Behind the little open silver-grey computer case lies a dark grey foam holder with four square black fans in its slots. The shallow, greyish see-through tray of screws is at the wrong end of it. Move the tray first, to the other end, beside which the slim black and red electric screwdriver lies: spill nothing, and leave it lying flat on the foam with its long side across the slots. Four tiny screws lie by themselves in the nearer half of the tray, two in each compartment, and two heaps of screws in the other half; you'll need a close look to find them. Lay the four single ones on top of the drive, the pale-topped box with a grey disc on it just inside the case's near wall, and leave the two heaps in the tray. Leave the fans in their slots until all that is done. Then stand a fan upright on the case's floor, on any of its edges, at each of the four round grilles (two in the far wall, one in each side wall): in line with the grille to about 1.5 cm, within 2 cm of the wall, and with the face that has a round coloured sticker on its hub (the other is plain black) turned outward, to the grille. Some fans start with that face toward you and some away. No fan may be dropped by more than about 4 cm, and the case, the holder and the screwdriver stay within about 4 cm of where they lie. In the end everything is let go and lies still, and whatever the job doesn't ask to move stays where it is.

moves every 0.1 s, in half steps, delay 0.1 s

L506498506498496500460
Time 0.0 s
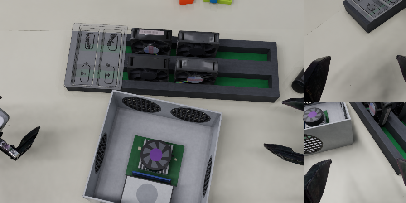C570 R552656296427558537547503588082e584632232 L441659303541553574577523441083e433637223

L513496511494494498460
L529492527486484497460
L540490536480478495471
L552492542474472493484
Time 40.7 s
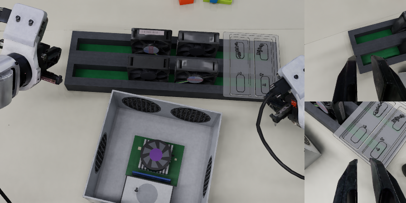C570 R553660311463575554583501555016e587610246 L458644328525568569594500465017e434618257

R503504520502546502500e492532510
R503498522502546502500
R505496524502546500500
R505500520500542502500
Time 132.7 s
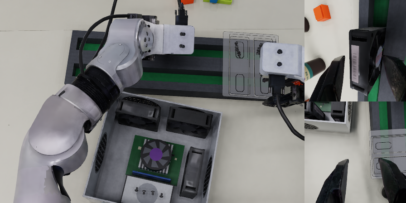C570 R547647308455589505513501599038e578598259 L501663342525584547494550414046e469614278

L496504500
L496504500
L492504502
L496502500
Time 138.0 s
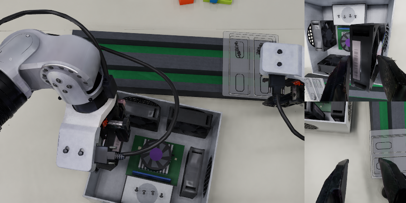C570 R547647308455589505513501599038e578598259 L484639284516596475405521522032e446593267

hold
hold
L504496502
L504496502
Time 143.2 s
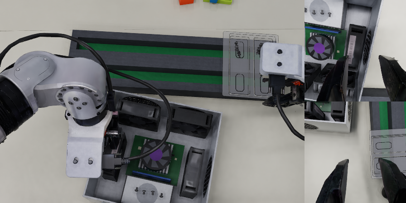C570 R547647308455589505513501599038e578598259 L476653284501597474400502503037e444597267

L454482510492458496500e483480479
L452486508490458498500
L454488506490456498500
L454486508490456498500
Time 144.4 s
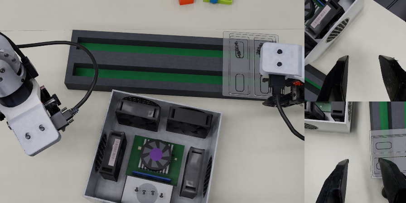C570 R547647308455589505513501599038e578598259 L458647286520593469415501448037e438593260

L482494507498484500500
L482496505496484500500e504492502
L486498503498488500500e506490504
L492500502498494500500
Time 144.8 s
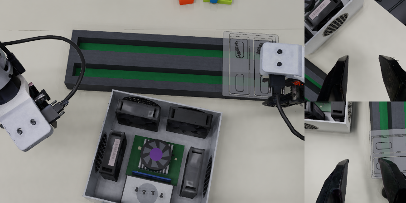C570 R547647308455589505513501599038e578598259 L456645287523592469419500441037e438592259

hold
hold
hold
hold
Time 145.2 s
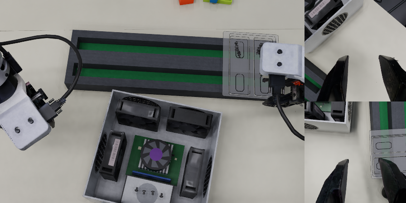C570 R547647308455589505513501599038e578598259 L455645287524592469420500440037e438592260

hold
hold
hold
hold
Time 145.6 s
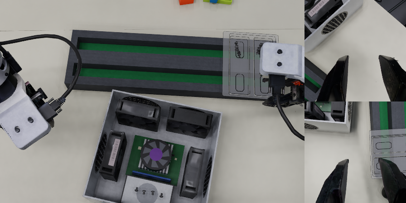C570 R547647308455589505513501599038e578598259 L455645287524592469420500439037e438592260

hold
hold
hold
hold
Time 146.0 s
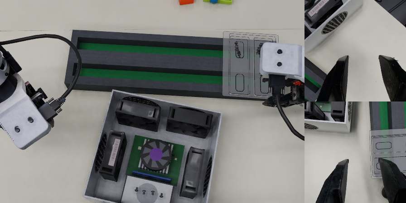C570 R547647308455589505513501599038e578598259 L455645287524592469420500439037e438592260

hold
hold
hold
hold
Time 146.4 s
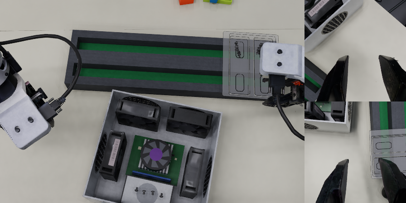C570 R547647308455589505513501599038e578598259 L455645287524592469420500439037e438592260

hold
hold
hold
hold
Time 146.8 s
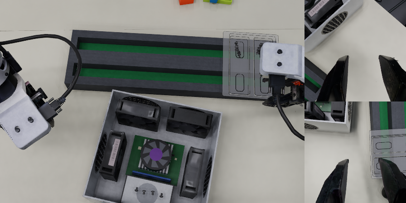C570 R547647308455589505513501599038e578598259 L455645287524592469420500439037e438592260

done
